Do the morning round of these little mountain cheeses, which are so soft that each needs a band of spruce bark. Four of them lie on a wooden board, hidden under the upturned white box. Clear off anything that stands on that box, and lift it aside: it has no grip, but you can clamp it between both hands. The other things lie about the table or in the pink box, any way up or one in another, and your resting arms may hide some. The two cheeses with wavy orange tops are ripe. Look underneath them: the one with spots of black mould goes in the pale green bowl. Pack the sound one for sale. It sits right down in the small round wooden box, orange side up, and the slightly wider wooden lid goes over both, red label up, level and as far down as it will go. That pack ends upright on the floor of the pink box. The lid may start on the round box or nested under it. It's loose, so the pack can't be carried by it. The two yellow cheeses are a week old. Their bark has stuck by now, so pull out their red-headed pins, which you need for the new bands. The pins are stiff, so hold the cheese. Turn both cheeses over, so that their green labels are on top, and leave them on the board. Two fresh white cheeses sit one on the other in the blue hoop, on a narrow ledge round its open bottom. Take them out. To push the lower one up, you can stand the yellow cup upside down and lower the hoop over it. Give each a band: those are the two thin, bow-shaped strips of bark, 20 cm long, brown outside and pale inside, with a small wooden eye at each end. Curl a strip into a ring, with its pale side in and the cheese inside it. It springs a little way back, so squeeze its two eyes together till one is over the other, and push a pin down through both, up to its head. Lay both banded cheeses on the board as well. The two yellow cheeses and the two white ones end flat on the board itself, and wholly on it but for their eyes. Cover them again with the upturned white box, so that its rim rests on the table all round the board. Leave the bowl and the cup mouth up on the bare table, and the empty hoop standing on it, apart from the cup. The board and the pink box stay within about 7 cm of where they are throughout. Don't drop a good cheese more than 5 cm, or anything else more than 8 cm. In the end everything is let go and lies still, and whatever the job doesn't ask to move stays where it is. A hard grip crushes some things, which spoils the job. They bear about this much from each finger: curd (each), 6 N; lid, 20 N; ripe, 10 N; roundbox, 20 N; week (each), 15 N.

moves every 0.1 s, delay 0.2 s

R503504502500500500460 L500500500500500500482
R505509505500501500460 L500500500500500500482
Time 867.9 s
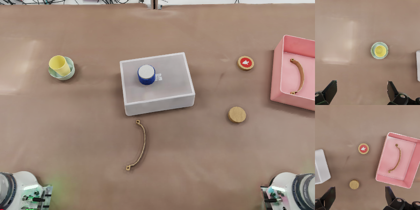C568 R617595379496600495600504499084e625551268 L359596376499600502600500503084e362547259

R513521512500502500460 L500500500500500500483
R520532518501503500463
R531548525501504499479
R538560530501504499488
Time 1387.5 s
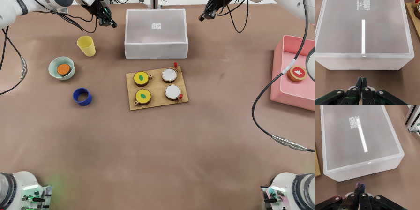C568 R549681428455589504516504599000e606590312 L446691428548588500501500400000e368606322

R484523500503489505500 L496498505
R485512497501493504500 L496498504
R487505497501495504500 L496498504
R490501496500497503500 L496498504
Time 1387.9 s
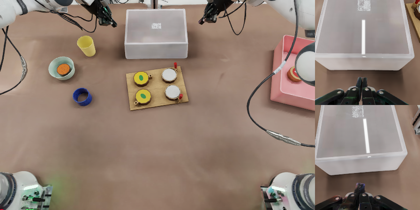C568 R549690431453588501502500600000e607599316 L446691429548587500501500400000e368606322

R491501496500497503500 L496498504
R491503495500497503500 L496498504
R492504495500498503500 L497499504
R492505494499498503500 L497500503
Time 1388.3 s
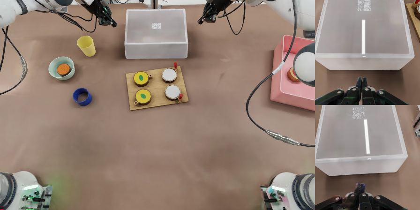C568 R548690431452588501501500600000e607600317 L446691429549587500501500400000e368606322

R492505494499498503500 L499500502
R492505494499498503500
R492505495500498503500
R491505495500498503500
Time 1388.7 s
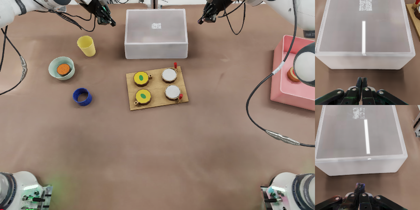C568 R549690431452588501501500600000e607600317 L445691430550587500501500400000e367606323

R492504495500498503500
R493503496
R493503496
R493503497
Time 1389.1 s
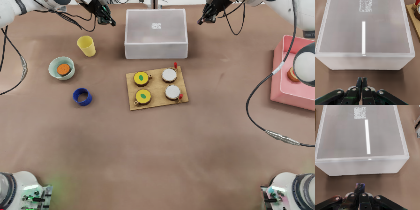C568 R548690431452588500500500600000e607600317 L445690430550587500501500400000e367606323

R493503497
R493503497
R493503497
R493503497
R495502497
R497502498
R498501498
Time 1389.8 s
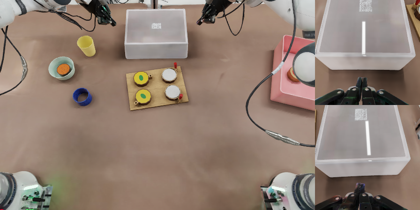C568 R547690430451587500499500600000e607601317 L445690430550587500501500400000e367607323

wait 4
R496503499 L504503500
R492506499 L508506500
R484513500 L517513500
R478518501 L523518500
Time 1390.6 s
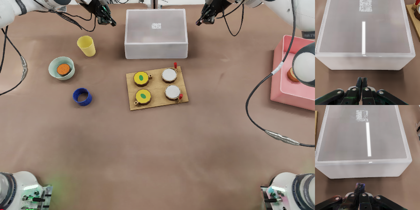C568 R546691430449586499499500600000e607601317 L445691429550587500501500400000e368607323

R480516503 L522516502
R479514505 L522515503
R480511507 L519512505
R483508507501503499500 L515509506
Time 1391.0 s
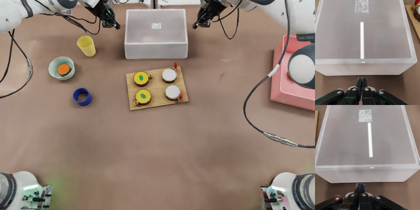C568 R541695428449586498497501600000e605604317 L450695428550586498499499400000e370610323

R484505507501503499500 L514506506501497501500
R485503507501503499500 L512503506501497501500
R486501507500503499500 L511502505501497501500
R487501506500503499500 L511501505501497502500
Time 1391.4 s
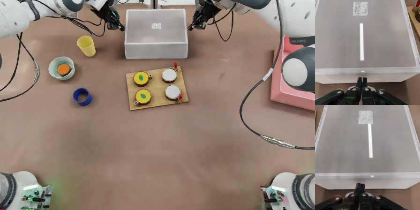C568 R537697428449586498497500600000e603607318 L455697428551586498498499400000e373614324

R489501505500503498500 L510501503500497501500
R487501503 L513502502500497501500
R484501502 L516502501500497501500
R484501501 L517502500500497501500
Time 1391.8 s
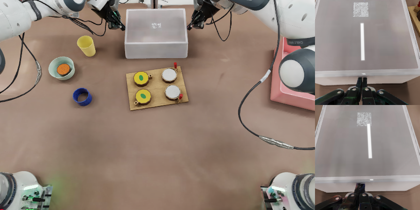C568 R536697429449586499498500600000e603609318 L456697429551586499498500400000e374615324

R484501500 L517501500500497501500
R484501500 L517501499500497500500
R484501499 L517501499500497500500
R484501499 L517501499500497500500
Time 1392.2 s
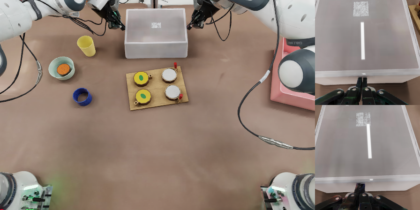C568 R536697430449586499498500600000e602609318 L455697429550587499498500400000e375615324

R484501499 L518501499500497500500
R484501499 L518501499500497500500
R484501499 L518501499500497500500
R484501499 L518501499500497499500
R484501499 L518501499500497499500
R484501499 L518501499500497499500
R484501499 L518501499500497499500
R484501499 L518501499500497499500
R484501499 L518501499500497499500
R484501499 L518501499500497499500
R484501499 L518501499500497499500
R484497499 L518496499500497499500
R484492498 L518491498500497499500
R482479497 L520476497500497499500
R481466496 L521462495500497499500
R480448493 L523442492500497499500
R479434489 L526426488
R478428479 L528424474499497499500
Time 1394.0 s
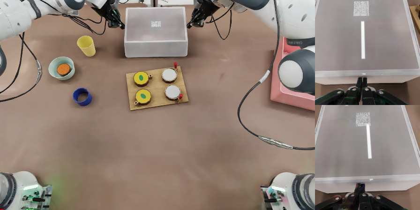C568 R535693431449586500499500600000e603607318 L455693430549587500499501400000e375612323

R478444479 L528442472498498498500
R477448470 L530450458498498497500
R477466457498499499500 L531468446497497496500
R478478445 L531479436497496495500
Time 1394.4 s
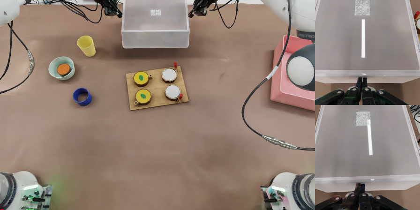C568 R535678430449586501499498600000e603600315 L455677430547588503500503400000e374603321

R477485439498498499500 L531486432497496495500
R476488435500497500500 L530489428497495494500
R475489432500497501500 L529490427498494495500
R474488433500497502500 L528490430498494495500
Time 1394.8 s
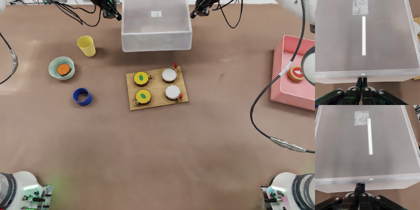C568 R536673422451587499497500600000e604589310 L456673419546589502500502400000e368591316

R473487432500497503500 L527490430498493495500
R472486432500497503500 L526490431498493495500
R471485435500498504500 L525490435499492495500
R470484435500498504500 L524490435499492495500
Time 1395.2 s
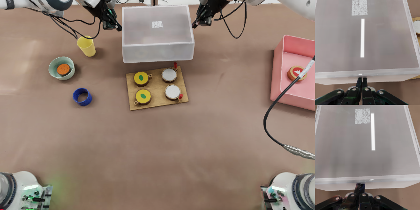C568 R537674407453588496493501600000e605576301 L457672402546589502502501400000e363577308

R469484434501498504500 L523490435500492495500
R469484436501498504500 L523491438500492495500
R468484435501498504500 L523491438500491495500
R468483434501498505500 L522491438500491495500
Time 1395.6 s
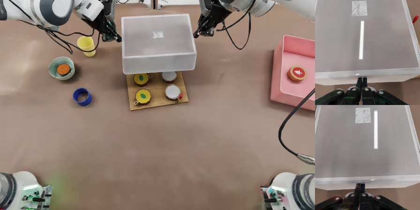C568 R538674395454589495491501600000e606569294 L458672389547588502504500400000e361569301

R468483436501498505500 L522491441500491496500
R467482435500497505500 L521491442501491496500
R467482434500497504500 L521492443501492496500
R466482436501497504500 L520492446502492496500
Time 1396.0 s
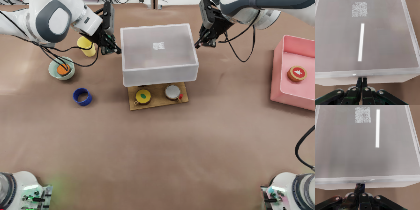C568 R538675382454588494488501599000e608562286 L458672373547588502507499400000e361561291

R465493442501498505500 L518499448502492496500
R465504447501498505500 L517506451502492497500
R465509454500498505500 L517509458503493497500
R466516465500499504500 L516520472503494497500
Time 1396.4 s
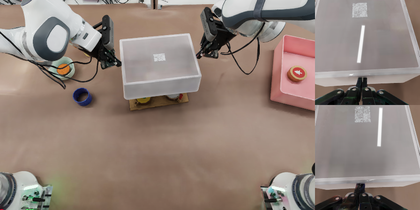C568 R539676370454588493486501599000e609558280 L459672358548588503510498401000e363555282

R466519475500499504500 L514529486503495496500
R465515483500500504500 L513527496502495496500
R467517488500500504500 L514531500500495495500
R470519491500500503500 L515533502500496495500
